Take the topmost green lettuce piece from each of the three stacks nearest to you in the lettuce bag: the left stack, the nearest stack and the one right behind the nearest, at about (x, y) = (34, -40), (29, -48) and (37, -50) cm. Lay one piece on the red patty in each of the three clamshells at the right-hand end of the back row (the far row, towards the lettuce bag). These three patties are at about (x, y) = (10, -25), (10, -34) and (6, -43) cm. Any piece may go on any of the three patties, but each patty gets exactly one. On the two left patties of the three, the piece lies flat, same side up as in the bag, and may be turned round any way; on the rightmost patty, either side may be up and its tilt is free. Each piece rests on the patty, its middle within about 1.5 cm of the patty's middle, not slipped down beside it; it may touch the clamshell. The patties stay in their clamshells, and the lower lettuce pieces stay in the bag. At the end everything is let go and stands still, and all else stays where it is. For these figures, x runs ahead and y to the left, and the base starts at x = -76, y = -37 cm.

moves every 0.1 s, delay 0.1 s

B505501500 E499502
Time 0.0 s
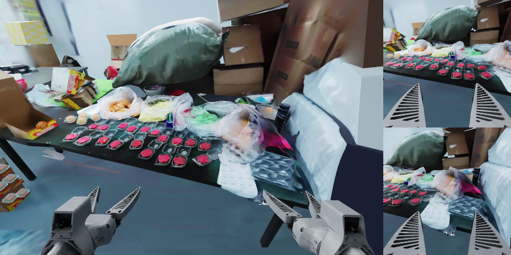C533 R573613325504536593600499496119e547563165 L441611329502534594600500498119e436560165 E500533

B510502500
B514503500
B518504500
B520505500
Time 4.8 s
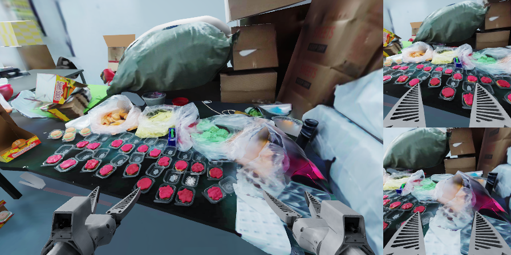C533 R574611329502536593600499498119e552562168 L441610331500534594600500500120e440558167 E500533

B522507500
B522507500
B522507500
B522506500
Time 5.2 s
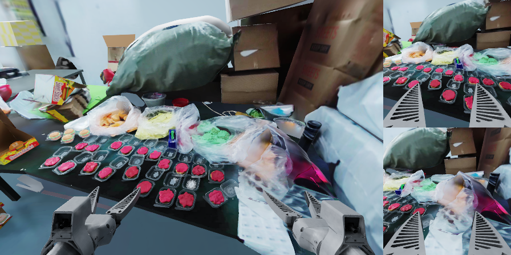C533 R570616326504536593600499496119e544567166 L438614331502534594600500498120e433563167 E500533

B521506500
B521506500
B521506500
B521506500
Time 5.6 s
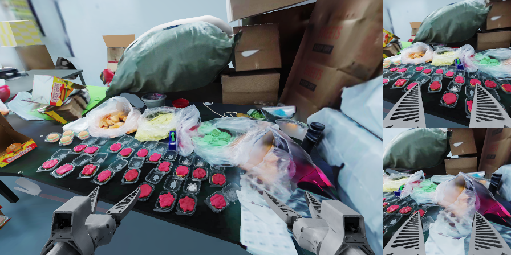C532 R572610330503536593600499497119e548561170 L440609333501534594600500499120e437557169 E500533

B522506500
B522507500
B522507499
B521507500
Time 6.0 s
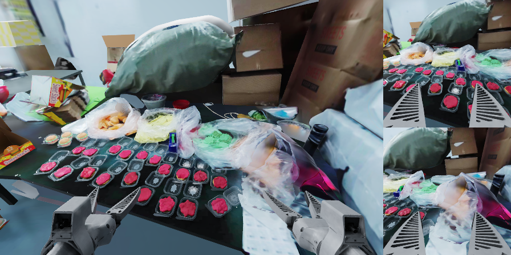C532 R573611327503536593600499497119e549561167 L440609330501534594600500499120e438558166 E500533

B521506500
B521506500
B521506500
B522506500
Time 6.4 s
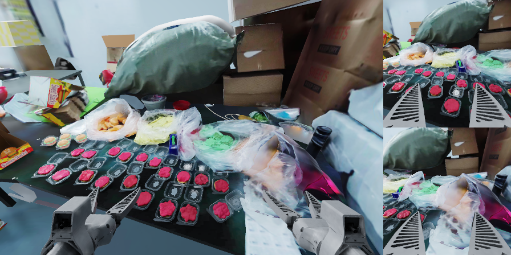C532 R576610328502536593600499499119e554561167 L443609329500534594600500500120e443557165 E500533

B522506500
B522506500
B522507500
B521507500
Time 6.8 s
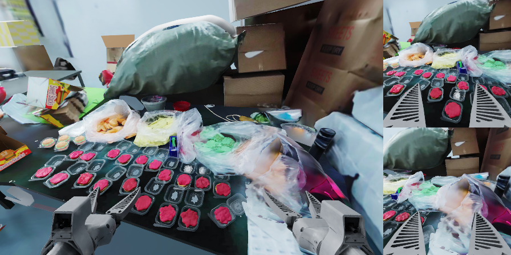C532 R576614325503536593600499498119e552564164 L443612328501534594600500499120e441560163 E500533

B521507500
B521506500
B521506500
B522506500
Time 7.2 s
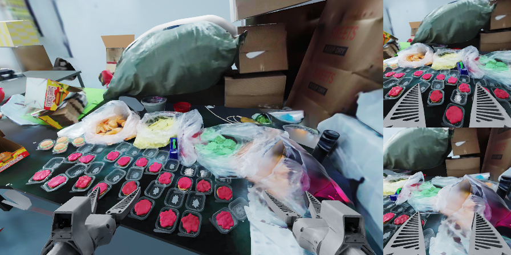C533 R571609325502536593600499498119e549560165 L439607327500534594600500500120e438556163 E500533

B522506500
B522506500
B522506500
B521507500
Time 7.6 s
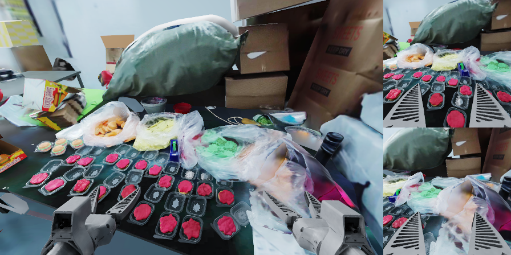C533 R574613326502536593600499498119e551564165 L441611328500534594600500500120e439560164 E500533

B521507500
B521507500
B521506500
B521506500
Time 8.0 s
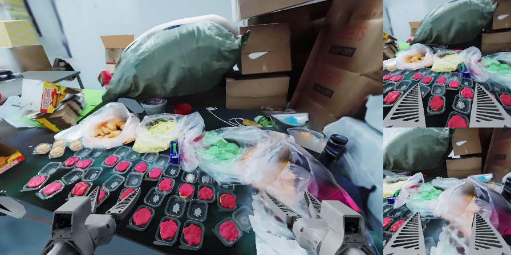C533 R575611327503536593600499498119e552561166 L443609329500534594600500499120e441558165 E500533

B522506500
B522506500
B522506500
B522506500
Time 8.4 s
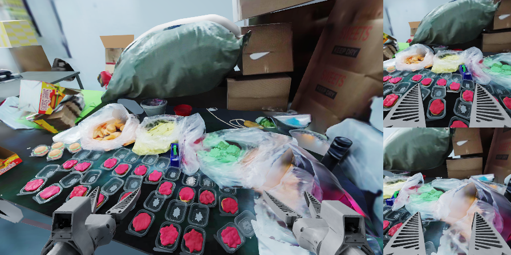C532 R575613326504536593600499496119e550563166 L443611330502534594600500498120e439560166 E500533

B521507500
B521507500
B521507500
B521506500
